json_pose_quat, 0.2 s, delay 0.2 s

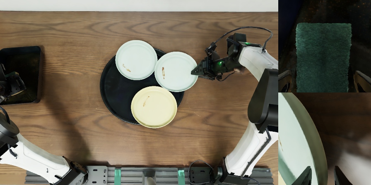R 407 -202 41, 9 62 -78, -4 -78 -62, 27. L 349 572 27, 43 22 -87, 46 -89 0, 72. Camera 63 35 788, 32 0 -95, 1 -100 0
{"right": {"position": [0.407, -0.202, 0.041], "rotation": [0.330, -0.943, 0.032, -0.037], "gripper": 0.027}, "left": {"position": [0.349, 0.572, 0.027], "rotation": [0.058, -0.941, -0.228, -0.244], "gripper": 0.072}}

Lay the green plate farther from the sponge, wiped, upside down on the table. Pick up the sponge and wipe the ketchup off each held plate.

{"right": {"rotation": [0.331, -0.942, 0.032, -0.036], "gripper": 0.000}, "left": {"gripper": 0.031}}
